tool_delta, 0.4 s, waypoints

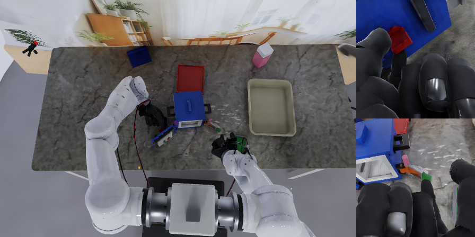R 208 1140 330, 39 34 86, 68 -73 -2, 37, tips -16 -119 214, -5 -161 203, -25 -123 111, 3 -113 108, 6 -116 93. L -72 1202 387, 77 -5 -64, 1 100 -6, 16, tips 22 143 194, 29 163 184, -4 137 98, 19 125 96, 23 129 78. Camera 1277, 0 94 34, 100 0 0

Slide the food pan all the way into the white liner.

R479500497507487516504t500500500i500500500 L499499500500500500503t501500500i500499499m500500500l500500500
